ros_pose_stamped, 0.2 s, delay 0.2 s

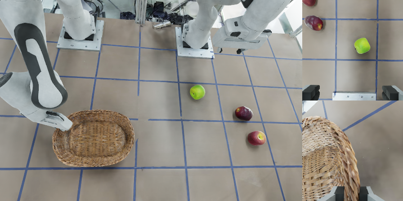R 633 -338 95, 32 34 -88, -26 -86 -43, 15. L 327 385 317, -2 1 -100, 1 -100 -1, 78. Camera 809 -25 847, -40 11 -91, 0 99 12
right_pose: {position: {x: 0.6329, y: -0.3377, z: 0.0952}, orientation: {x: -0.956, y: 0.166, z: -0.132, w: 0.203}}
right_gripper: {position: 0.0155}
left_pose: {position: {x: 0.3265, y: 0.3851, z: 0.3167}, orientation: {x: -1.000, y: -0.005, z: 0.012, w: 0.003}}
left_gripper: {position: 0.0776}

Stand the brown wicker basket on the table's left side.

right_pose: {position: {x: 0.6157, y: -0.2587, z: 0.1095}, orientation: {x: -0.954, y: 0.177, z: -0.128, w: 0.206}}
right_gripper: {position: 0.0000}
left_pose: {position: {x: 0.3854, y: 0.4280, z: 0.2747}, orientation: {x: -0.998, y: -0.054, z: 0.015, w: 0.003}}
left_gripper: {position: 0.0780}
